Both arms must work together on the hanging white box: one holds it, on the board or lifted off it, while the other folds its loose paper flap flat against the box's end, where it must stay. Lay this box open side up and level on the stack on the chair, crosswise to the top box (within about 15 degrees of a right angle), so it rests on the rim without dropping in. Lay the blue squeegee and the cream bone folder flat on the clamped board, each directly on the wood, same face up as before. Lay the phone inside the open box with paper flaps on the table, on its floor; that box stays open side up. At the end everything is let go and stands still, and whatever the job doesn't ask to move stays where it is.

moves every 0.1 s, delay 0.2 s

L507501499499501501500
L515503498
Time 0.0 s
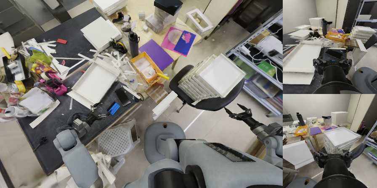C577 R663685268480556580597501523102e652647121 L437685272544557569584500446102e459639148

L527505497498502502500
L535507496497503502500e503485484
L536505497497504502500e500482485
L536506495496504503500
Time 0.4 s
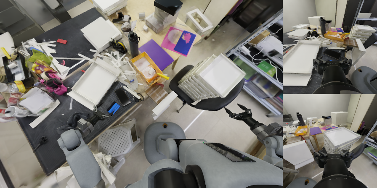C577 R663685268480556580597501523102e652647121 L445687271543560568584501445102e461638145

L538506496496504503500
L541506495497504503500
L526503497498503502500
L526504497498503501500
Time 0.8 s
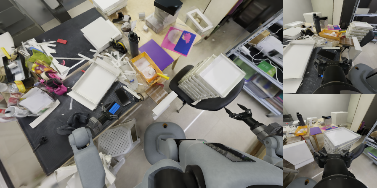C577 R663685268480556580597501523102e652647121 L459689270544565562581502441102e462634141

L531506497497503502500
L540506495496504503500
L526503497498503502500
L527503497499503502500
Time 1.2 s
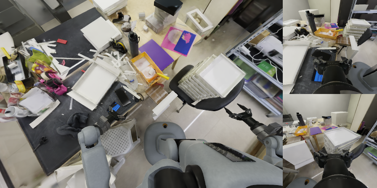C577 R663685268480556580597501523102e652647121 L470691268544569558579501439102e463634139

L531506496497502502500
L541505495496504502500
L526503497498503502500e495490498
L526503497498503502500e494489499
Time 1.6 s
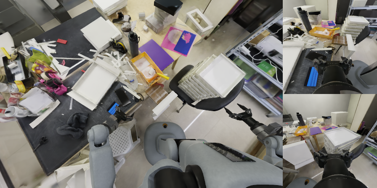C577 R663685268480556580597501523102e652647121 L482693267543572554577501436102e464633138

L531506495497503502500
L540506495497504502500
L526503497498503502500
L527502497498503502500e490490505
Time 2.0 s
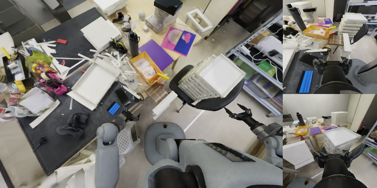C577 R663685268480556580597501523102e652647121 L493695265543575550575501434102e461630138

L531505497498503502500e486488508
L541506493497504502500
L526503496498503501500
L527501498498503501500
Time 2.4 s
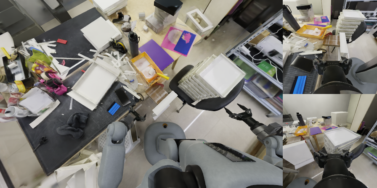C577 R663685268480556580597501523102e652647121 L504698264541579546573502432102e458627141

L531505497497503502500e481492520
L540504495497504502500e461465537
L526503494498503502500
L521505493497503502500
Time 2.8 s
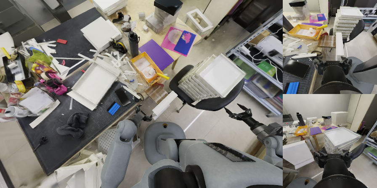C577 R663685268480556580597501523102e652647121 L516699264541581543571501429102e451624149

L521505496497502502500e475474537
L523504494498504502500
L519504494498503501500
L515502496e488486528
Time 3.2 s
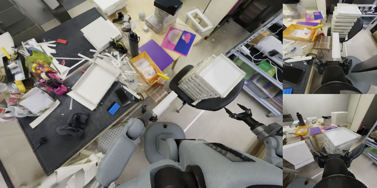C577 R663685268480556580597501523102e652647121 L524700262540583539568501427102e441613163

L511501498
L510502497499501501500
L509501498e492487524
L508500499499502501500e492483526
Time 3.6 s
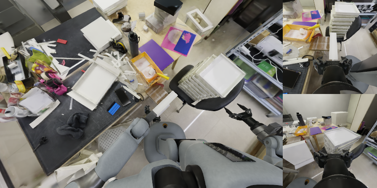C577 R663685268480556580597501523102e652647121 L528701261540584537568500426102e437608173

L507501498
L507501499
L507501498
L504500498e498490512
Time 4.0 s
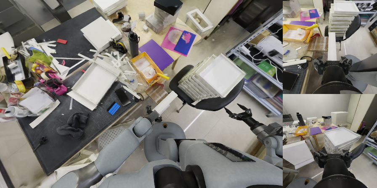C577 R663685268480556580597501523102e652647121 L531702261539585536567501425102e435604181

L502499499e498491508
hold
hold
hold
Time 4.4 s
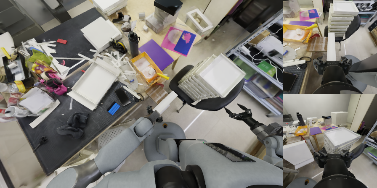C577 R663685268480556580597501523102e652647121 L532702260539585536566501425102e435602185

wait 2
L501507501
L502514503501500501500
L503525505500500502493
L505528506500501501493
L502526505500501502495
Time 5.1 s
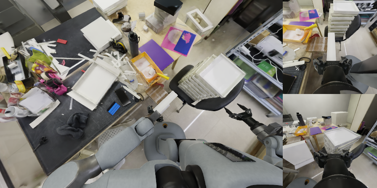C577 R663685268480556580597501523102e652647121 L534706262539584537567501425100e435599195

L501522503
L503517504
L502513506
L501510505
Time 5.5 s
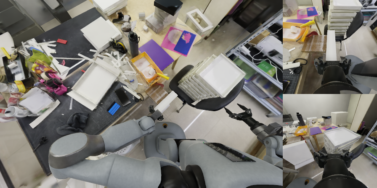C577 R663685268480556580597501523102e652647121 L536714264539585536566502425096e438593217

L501508504
L501507503
L501507504
L501507504
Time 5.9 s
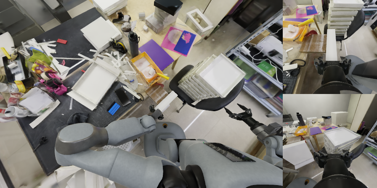C577 R663685268480556580597501523102e652647121 L537718265539585536566502425096e440593224

L501506504
L501505503
L500502502501500500460
L499501502501500500460
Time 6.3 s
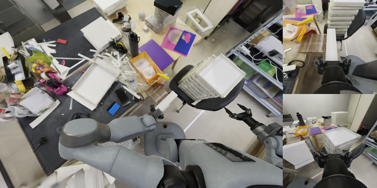C577 R663685268480556580597501523102e652647121 L538720266539585536566502425096e442593228

L499501501500500500460e501498503
L499501500500500500460
L498501500500500501460
L498501500500500501460
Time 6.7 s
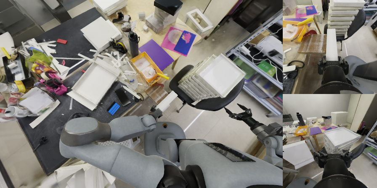C577 R663685268480556580597501523102e652647121 L538720266539584537566503425060e442593229

L499501500500500500460
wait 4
L501498497
L503496495
Re512489496 L510487486499502499490
Re516486496 L516478478499504498490
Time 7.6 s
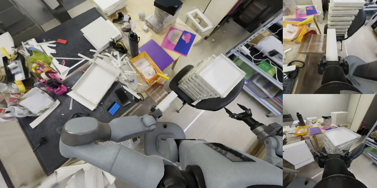C577 R663685268480556580597501523102e653647121 L538720266538585537566503425060e442593228

R499502498 L515481484500503498490
L518481485500506498490
L521477483500510498490
Re515486497 L520479485500508497490
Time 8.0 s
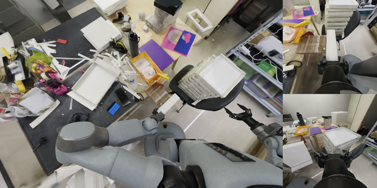C577 R663685268480557580597501523102e656644120 L542714259540585534561502421060e441592225

Re518484496 L525487498499511498490
R499502499 L531492507499517500490
L534494518500519500490
L533497521500518500490
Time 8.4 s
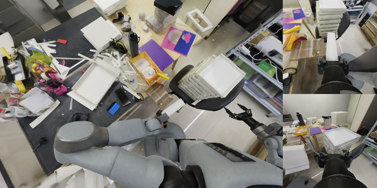C577 R663685268480556580597501523102e659641119 L552709255547585523546499411060e444589230

Re515486498 L521498517501511500490
Re516484498 L521496515500512500490
R499502498 L528494513499517500490
L528480517503517499490
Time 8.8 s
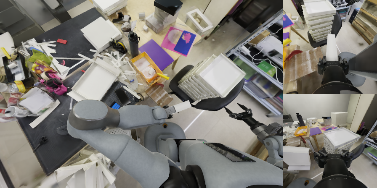C577 R663685268480556580597501523102e661639119 L562708259550586511526496404060e454583246

L521470514505515498490
Re513487499 L517470506504512498490
Re515485499 L515469505504511497490
L515466502505512497490
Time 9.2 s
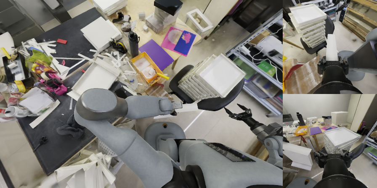C577 R663685269481556581597501523102e663637119 L571700263553585502505500400060e461577252

L516462502506512497490
L512473499504508497490
Re513488500 L511473501504508497490
Re515486501 L512468501504510497490
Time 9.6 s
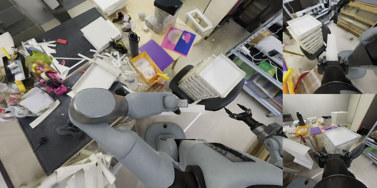C577 R663686268480556580597501523102e666634118 L575688264556583499490505401060e461570250

L516461503506512497490
L511473503504508498490
L511473503504508497490
Re511489501 L512468502505511497490
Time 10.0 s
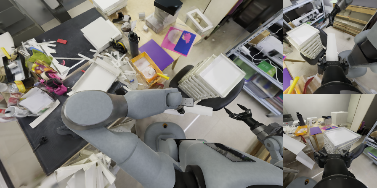C577 R663686268480556580597501523102e669631118 L579676263557582495477510403060e462564248

Re512488501 L516462504506512497490
L511474504504508498490
L507474505507508496490e493499491
L505469504510511494490e487501485
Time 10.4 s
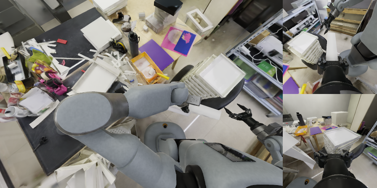C577 R663686268480556580597501523102e671629119 L583665263559580491465515408060e462561245

Re509491501 L498476506514509491490
Re511489502 L488490505516506489490
L482500500515504489490
L483500498515504489490
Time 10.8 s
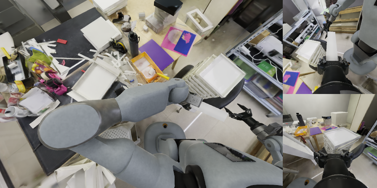C577 R663685268480556580597501523102e672628119 L581658267567574498457536417060e454565236

R498498502501498501494 L482500499515504489490
R495497503503495502494 L482499500515504488490
R492496506505490504480 L483499501516504488490
R490495508506486505483e522497514 L483499502516504488490
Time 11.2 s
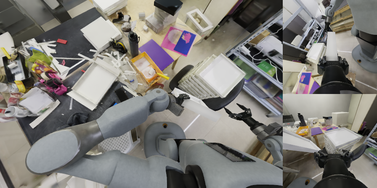C577 R661684269476554581596502527098e675627120 L572658269578562510460560431060e440580218

R491493509508485505473 L483499502515504488490
R490493509508484505481 L481501504515503488490
R489495510507484506473 L480501505515503488490
R488494511508484506481 L479501505515503488490
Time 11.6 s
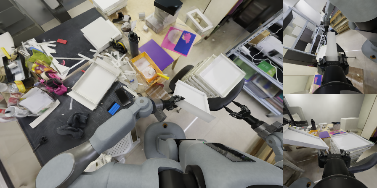C577 R654681272454542578587505549069e683628126 L564659270588545517468581451060e435598198

R488494511508484506472 L479501506515503489490
R488494511508484506481 L478502506515502489490
R489494511508485506472 L479501506515503489490
R491495510506487505481 L481500506513502490490e498492511
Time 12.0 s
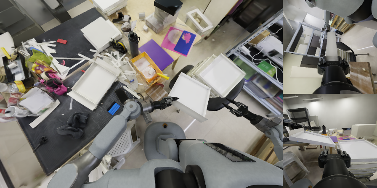C577 R647677275432528568571505570038e692631137 L556660272594526521480594472060e435606188

R495497508504491504488 L486500505509501493490e496481519
R496497507504492503485 L490502502506502495490
R496497506504493503487 L491501502506502495490
R497497507503494502491 L491499503506502496490
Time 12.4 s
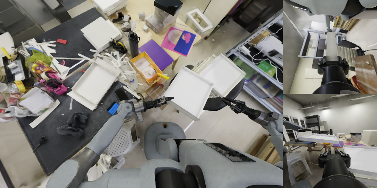C577 R642675277420519557559504581016e699634148 L550660273597511521491599487060e435602193

R498498505502495502500 L493500502505501496490
R498497505503496502500 L494500500505502497490e505471540
R500499504 L497502498502502498490
R500499504501498501494 L497499501503501498490
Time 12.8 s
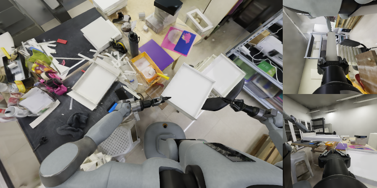C577 R640673279415513550551501586006e701637155 L547661274598504519496600496060e436591207

R499498504502496502494 L496497502504501497490
R499498504502497501500 L497497502504501497490
R502500504 L499498501
R502500502 L501497500
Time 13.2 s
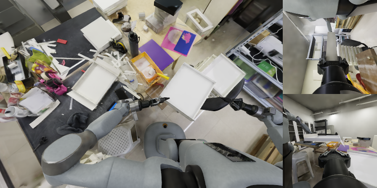C577 R639673280412511547547500588000e702638158 L545661275598501519499600500060e437589212

R503500502 L502496500
R502500501 L502496500
R502500501 L502496500
R502500501 L501497500
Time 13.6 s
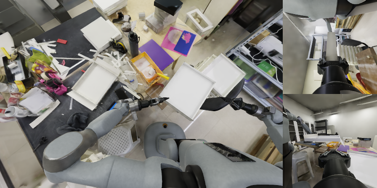C577 R639673280412511547547500588000e702638159 L545661275598501518499600500060e437589214

L501498499
hold
hold
hold
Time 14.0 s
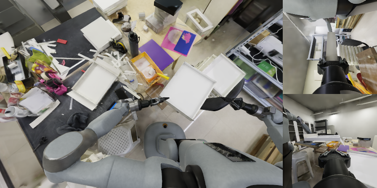C577 R639673280412511547547500588000e702638160 L545660275598500518500600501060e437589214

hold
R496500505500499500500
R491500510
R482500518500497500500
R475500523500495500500
R479499520501496500500
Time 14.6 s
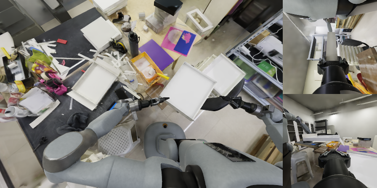C577 R636673284412511545546501589000e703640164 L545660275598500518500600501060e437589214

R479499520501497501500
R475501523500496501500
R477499522500496500500
R479498524501497500500
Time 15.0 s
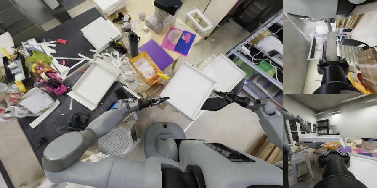C577 R627674293409511540541501591000e701646174 L545660275598500518500600501060e437589214

R478500527500496501500
R483499520500497501500
R497498521
R507500524500499500500
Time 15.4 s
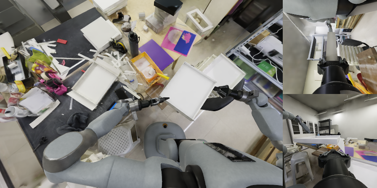C577 R620673302408511536537500593000e698653186 L545660275598500518500600501060e437589213

R511495525
R513491523
R509481513
R503474506
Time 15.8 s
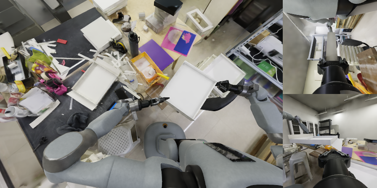C577 R624672311407511536536500593000e697654193 L545660275598500518500600501060e437589213

R498470498
R495469495
R493472493500500498500
R494475492498501495500
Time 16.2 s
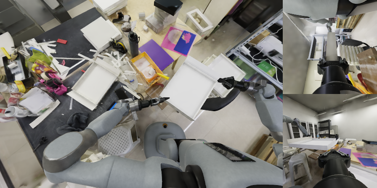C577 R625660311408512536537501593000e700651194 L545660275598500518500600501060e437589213

R496472495496502490500
R498469499494504486500
R496472502494505484514
R492478502494505483508
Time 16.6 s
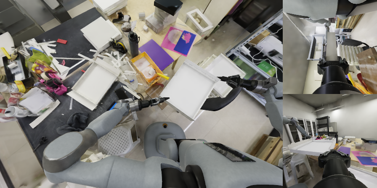C577 R625652311412526539542504591000e704644194 L545660275598500518500600501060e437589213

R486487502493504483514
R482492502493504483509e509475527
R481495503493505483517e522433528
R482496503493505482513
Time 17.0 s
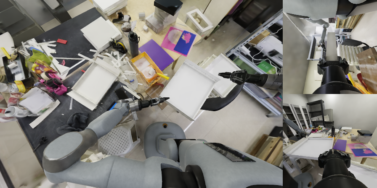C577 R621647313424550542551504586013e710632200 L545660275598500518500600501060e437589213

R489500503492506480519e516374533
R493502504491508480513e503370535
R501503505491509480508e495372530
R509503507491511479512e486371527
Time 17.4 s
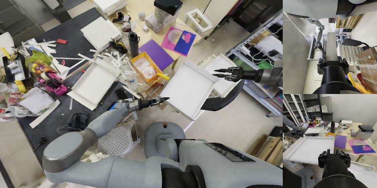C577 R611645314431562539551503586034e714609211 L545660275598500518500600501060e437589213

R515504508492512478510e480375523
R522503509493513478507e474383518
R524502510494512479500e469395513
R522499509497509484500e473422507
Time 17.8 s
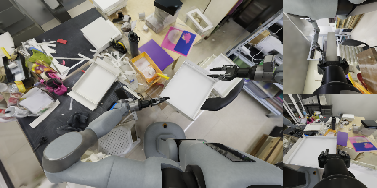C577 R606646314442573536555503583045e711584220 L545660275598500518500600501060e437589213

R512497507499504489505
R501501502497502493505
R497500501498501496500e484477507
Re492487502
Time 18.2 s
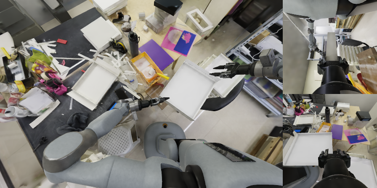C577 R611646316458583536563498578048e703562224 L545660275598500518500600501060e437589213

R502501500
hold
hold
R497506503
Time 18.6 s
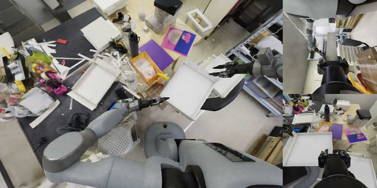C577 R611646317459584536563498577049e700557227 L545660275598500518500600501060e437589213

R492512507500499499500
R487521510e479487521
R486523511500499499500e475485523
R491522509
R492518507
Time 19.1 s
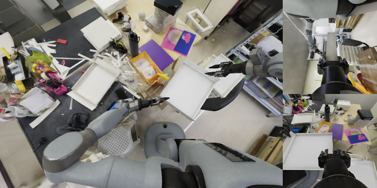C577 R606652321459584536562497578049e695555232 L545660275598500518500600501060e437589213

R493516506e482491514
R494513504e480487511
R498511503
R498508503
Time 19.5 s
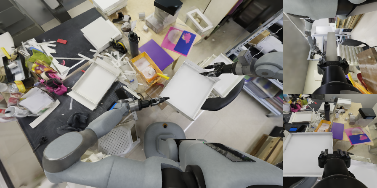C577 R603658323459584536562497578049e689553238 L545660275598500518500600501060e437589213

R497507502
R497507502e486491506
R496506502e484489506
R499506502
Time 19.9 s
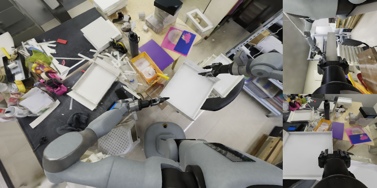C577 R602661324459584536562497578049e686551240 L545660275598500518500600501060e437589213

R499506502
R499504501500500500460
R499502500500500499460e495497502
R500501499500500500461e495496501
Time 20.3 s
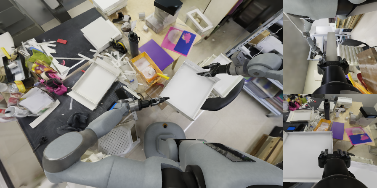C577 R601663325460584536562496578039e682549242 L545660275598500518500600501060e437589213

R500500500500499500479
R500501499499499500494
R500501500500500499495
R500501499500500499495
